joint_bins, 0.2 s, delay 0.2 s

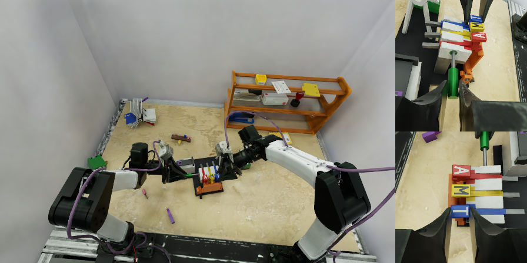R joints 32 104 72 -43 -59 -62, 250 -16 121, -29 82 -49, 96 25 -15, 24. L joints -5 88 25 32 74 11, 253 124 101, 16 -98 -14, -93 -19 31, 14. Camera -83 53 819, 62 4 -79, 8 -100 2

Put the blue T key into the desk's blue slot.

128 128 128 128 128 128 28 125 122 123 132 123 138 0
